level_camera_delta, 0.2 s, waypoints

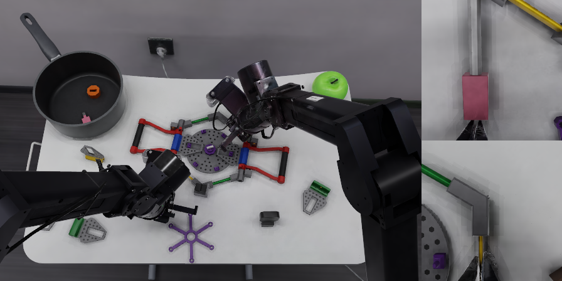R 70 823 418, -30 92 26, 67 0 75, 3. L -96 821 233, 5 97 22, 98 0 -22, 0. Camera 841, 1 91 42, 100 -2 0

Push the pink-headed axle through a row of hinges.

R505511490496500497497 L499501504499501501500
